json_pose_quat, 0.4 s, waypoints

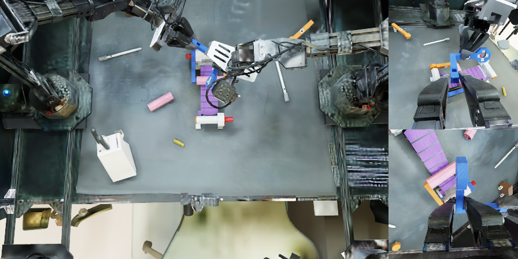R 58 -33 157, 19 40 -90, 35 83 44, 12. L 116 32 183, -37 -82 -43, -93 30 22, 13. Camera -291 28 1039, 18 1 -98, -1 -100 -1
{"right": {"position": [0.058, -0.033, 0.157], "rotation": [0.056, 0.198, 0.954, 0.219], "gripper": 0.012}, "left": {"position": [0.116, 0.032, 0.183], "rotation": [0.479, 0.544, -0.648, 0.234], "gripper": 0.013}}

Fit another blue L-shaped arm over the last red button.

{"right": {"position": [0.057, -0.034, 0.158], "rotation": [0.055, 0.196, 0.954, 0.221], "gripper": 0.000}, "left": {"position": [0.115, 0.031, 0.184], "rotation": [0.483, 0.542, -0.646, 0.236], "gripper": 0.024}}
